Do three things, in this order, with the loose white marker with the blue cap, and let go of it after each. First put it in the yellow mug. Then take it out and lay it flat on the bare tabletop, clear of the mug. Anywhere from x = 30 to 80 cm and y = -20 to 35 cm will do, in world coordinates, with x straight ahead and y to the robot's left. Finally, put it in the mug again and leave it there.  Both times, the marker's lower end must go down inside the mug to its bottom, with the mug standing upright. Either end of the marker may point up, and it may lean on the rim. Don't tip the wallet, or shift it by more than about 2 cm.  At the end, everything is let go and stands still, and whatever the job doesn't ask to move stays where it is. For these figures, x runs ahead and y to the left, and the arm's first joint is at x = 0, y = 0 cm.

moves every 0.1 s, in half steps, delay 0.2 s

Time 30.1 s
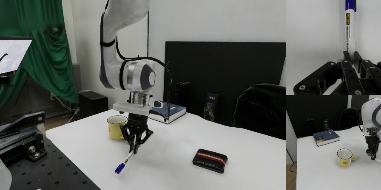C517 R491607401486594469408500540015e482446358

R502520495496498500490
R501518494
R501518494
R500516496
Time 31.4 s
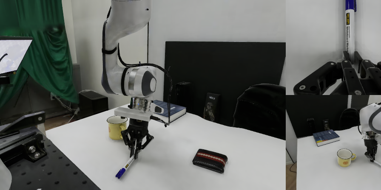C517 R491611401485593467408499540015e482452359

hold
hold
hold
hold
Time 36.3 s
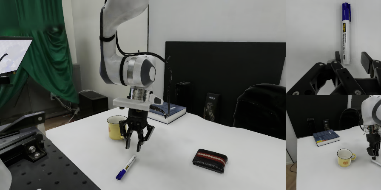C517 R491603400485593466408500539043e481444358

R506536507
R505532504
R505528504
R505524504
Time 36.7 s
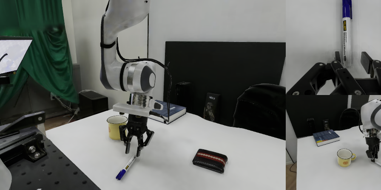C517 R490608399485593466408499540043e482448359

R507520503
R507516503
R507512503
R507510503
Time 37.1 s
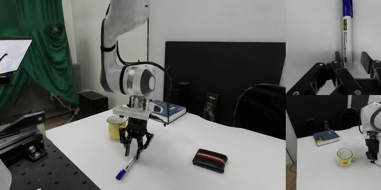C517 R490610399485593466408499540043e482449359

R507510503501498498492
R507508503501498498492
R507508503501498498494
R505506502
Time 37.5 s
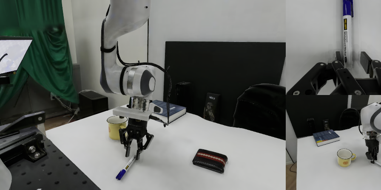C517 R490610399485593467408499539034e482450359

R504504502
hold
hold
hold
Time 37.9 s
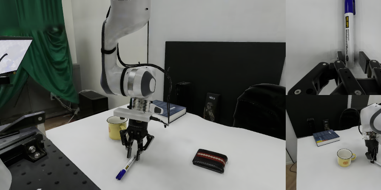C517 R491611400485593467408499539034e482451359

hold
hold
hold
hold
R501500498500500500492
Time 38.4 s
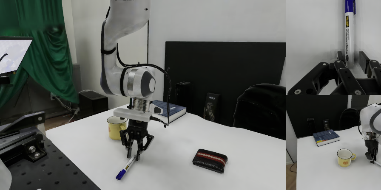C517 R491611400486593467408500539034e482451359

R501500498500500500492
R499502497500500500490
hold
R498502499500500500474
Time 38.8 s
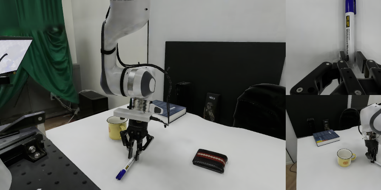C517 R491611400486593467408500539026e481451359

R499502497500500500479
R499502497500500500480
R499502497500500500486
R499502497500500500486
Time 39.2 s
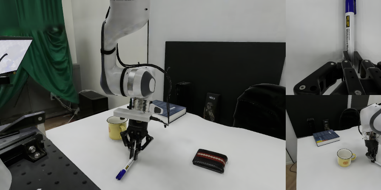C517 R491611400486593467408500539015e481451359

R499502497500500500486
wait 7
R498476499
R498450499
R494412523510504493490
R491376549518508489490
R482352573527512484490
R475342583531514481490
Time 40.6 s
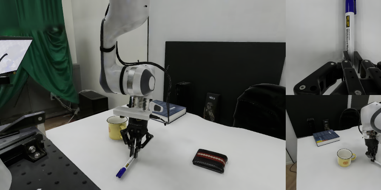C517 R492607403488595472408500540014e480446359

R470348590533514480490
R470358594537516477490
R474384585534516478490
R478408576531514481490
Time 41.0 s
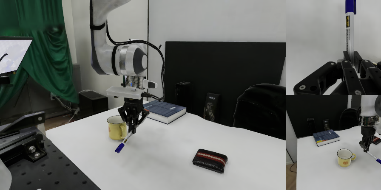C517 R489587421497600491411502545014e473432358

R481424570527514484490
R490446546518510489490
R492454551518510489490
R494456561519510487490
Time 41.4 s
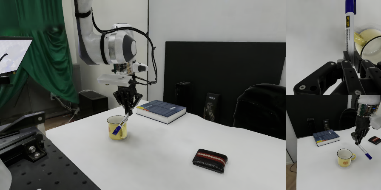C517 R485577433506600507414502551014e464425358

R492452575525512485490
R491462558517508488490
R490464561517508488490
R493470563517508488490
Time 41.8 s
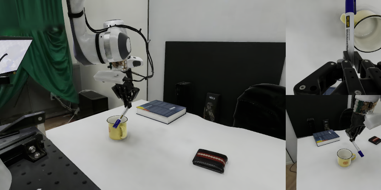C517 R484572442513597518416501555014e457424359

R497472565518510489490
R498484552513508491490
R499490546510506492490
R501494542510506493490
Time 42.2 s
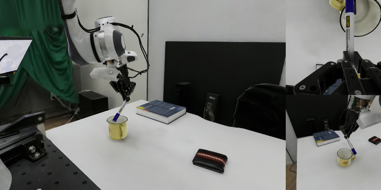C517 R482568449519595525418501557014e451425360

R501494540509506495490
R501494536508506497490
R503496528505504498490
R503496523505504498490
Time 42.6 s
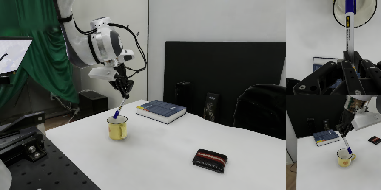C517 R481567455523593530419501559014e446427361

R503496523503506497490
R502496525505506498490
R499496526505506498490
R500498524505504498490
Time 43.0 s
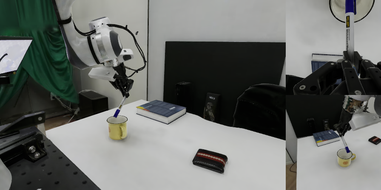C517 R481566457524592532420500560014e444428362

R502500519
R503500512
R504502511
R505500509
